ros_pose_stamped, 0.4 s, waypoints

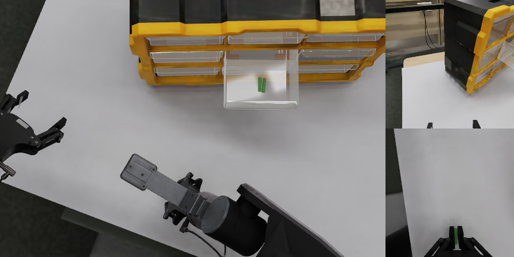R 215 85 41, 9 41 -91, 98 -21 0, 5. L 258 317 183, 78 -24 -58, -28 -96 1, 69. Camera 166 27 1127, 16 6 -99, 34 -94 0
right_pose: {position: {x: 0.2154, y: 0.0850, z: 0.0414}, orientation: {x: -0.758, y: -0.616, z: -0.167, w: 0.135}}
right_gripper: {position: 0.0045}
left_pose: {position: {x: 0.2581, y: 0.3173, z: 0.1833}, orientation: {x: 0.881, y: -0.124, z: 0.451, w: 0.072}}
left_gripper: {position: 0.0692}

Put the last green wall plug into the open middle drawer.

right_pose: {position: {x: 0.2663, y: 0.0345, z: 0.1396}, orientation: {x: -0.865, y: -0.441, z: -0.201, w: 0.133}}
right_gripper: {position: 0.0000}
left_pose: {position: {x: 0.2582, y: 0.3173, z: 0.1834}, orientation: {x: 0.881, y: -0.125, z: 0.451, w: 0.072}}
left_gripper: {position: 0.0704}
